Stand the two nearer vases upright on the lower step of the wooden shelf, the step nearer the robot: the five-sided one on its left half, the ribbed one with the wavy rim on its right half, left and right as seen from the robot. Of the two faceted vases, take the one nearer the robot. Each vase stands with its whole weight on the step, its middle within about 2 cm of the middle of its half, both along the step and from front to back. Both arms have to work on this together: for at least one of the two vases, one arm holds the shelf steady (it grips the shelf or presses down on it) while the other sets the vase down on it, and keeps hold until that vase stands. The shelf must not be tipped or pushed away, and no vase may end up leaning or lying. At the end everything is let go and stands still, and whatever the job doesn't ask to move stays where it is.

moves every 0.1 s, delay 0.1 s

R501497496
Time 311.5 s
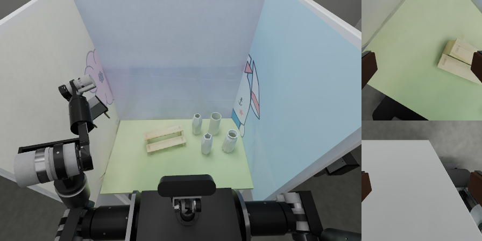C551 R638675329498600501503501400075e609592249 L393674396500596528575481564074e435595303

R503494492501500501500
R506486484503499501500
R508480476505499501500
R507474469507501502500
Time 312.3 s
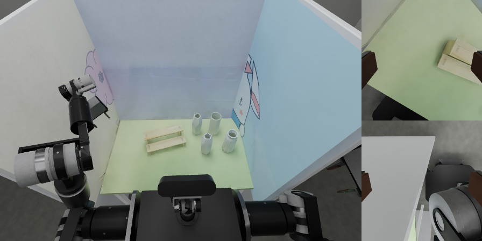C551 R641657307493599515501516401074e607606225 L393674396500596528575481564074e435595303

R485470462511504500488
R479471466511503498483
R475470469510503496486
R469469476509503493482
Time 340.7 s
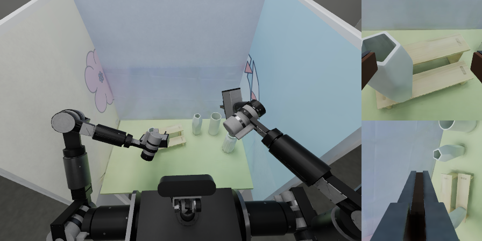C551 R548646394487571570517571431000e594588266 L469708400506559580600499493074e394620353

L597525512498527494500e519552537
L607525509500530493500e523563538
L608523505503531491500e524572534
L605521501506531490500e525579529
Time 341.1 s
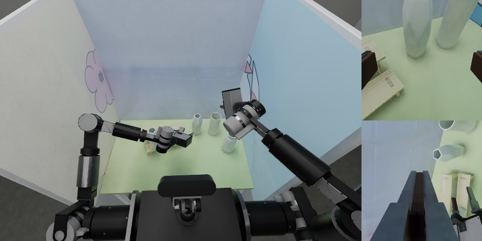C551 R548646394487571570517571431000e594588266 L513717406546556569587489451074e402643368

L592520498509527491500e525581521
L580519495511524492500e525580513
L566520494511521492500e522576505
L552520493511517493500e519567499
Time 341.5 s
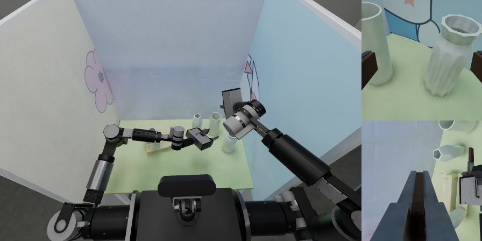C551 R548646394487571570517571431000e594588266 L553724406578538550557491418074e412676376

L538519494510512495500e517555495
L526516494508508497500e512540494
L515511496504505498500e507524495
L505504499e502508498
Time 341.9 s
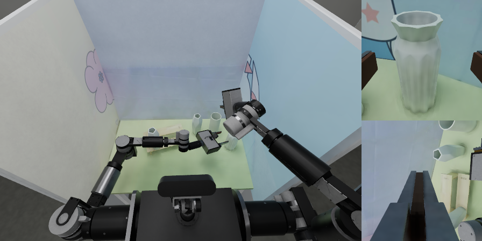C551 R548646394487571570517571431000e594588266 L568730404588526540541500409074e419697375

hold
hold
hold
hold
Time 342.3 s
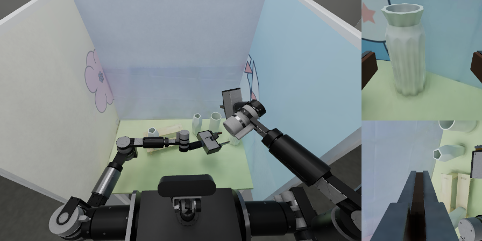C551 R548646394487571570517571431000e594588266 L569731404588526539541500409074e419699375

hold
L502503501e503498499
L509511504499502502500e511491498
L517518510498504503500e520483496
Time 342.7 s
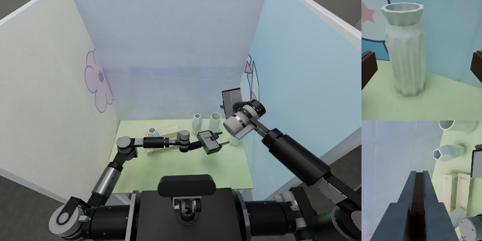C551 R548646394487571570517571431000e594588266 L570732404589526538540500408074e421698374

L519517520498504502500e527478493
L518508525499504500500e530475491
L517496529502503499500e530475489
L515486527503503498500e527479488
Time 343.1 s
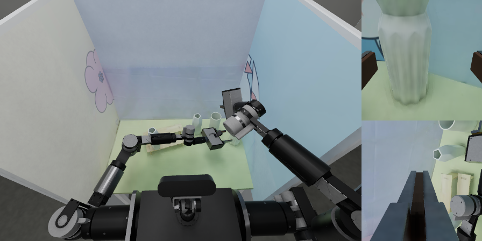C551 R548646394487571570517571431000e594588266 L578737413591528532534497406074e432689371

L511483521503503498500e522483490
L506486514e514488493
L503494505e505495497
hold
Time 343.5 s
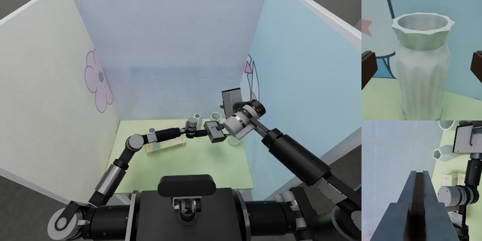C551 R548646394487571570517571431000e594588266 L582731421592525529530500405074e440683368

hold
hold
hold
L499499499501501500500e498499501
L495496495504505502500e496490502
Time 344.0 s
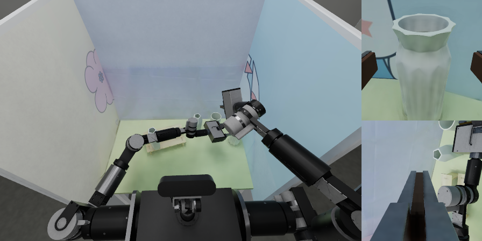C551 R548646394487571570517571431000e594588266 L582731421592525529530500405074e440681368

L488495491507509506500e494475502
L479494490510512509500e492462500
L468494491511514512500e490451497
L452497496511515516500e488442493
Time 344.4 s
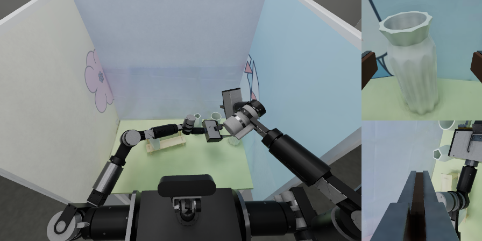C551 R548646394487571570517571431000e594588266 L577730416593530519517511402074e438673368

L436496502510514518500e486437488
L419492508509511521500e484431481
L405484513507508522500e482429474
L393473513503504521500e482430467
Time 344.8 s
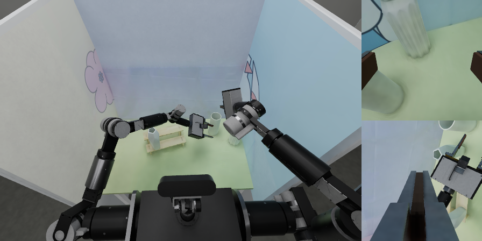C551 R548646394487571570517571431000e594588266 L549729414584554505489525404074e432646363

L385461510500500520500e481432459
L388451503499497517500e481438455
L391444493497494513500e481443450
L403441484496492509500e482451449
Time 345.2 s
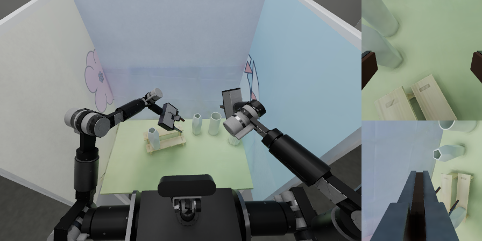C551 R548646394487571570517571431000e594588266 L495711414562578501480517403074e423615343

L415442476496492506500e482459450
L433448473496492503500e485468455
L448456473496493501500e488476462
L464469478497495499500e490484472
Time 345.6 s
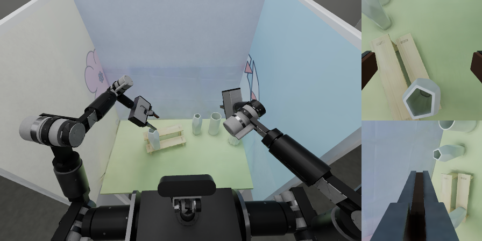C551 R548646394487571570517571431000e594588266 L461689402556583502490508401074e417598324

L481483488498497499500e494492485
L494494496e498497495
hold
hold
